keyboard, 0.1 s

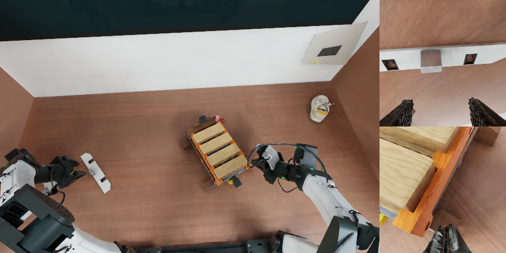R 249 761 259, -61 64 46, 61 1 79, 0. L -442 780 236, 29 88 38, -67 -9 73, 48. Camera 865, -1 88 48, 100 1 0

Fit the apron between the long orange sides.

L> f1 x1
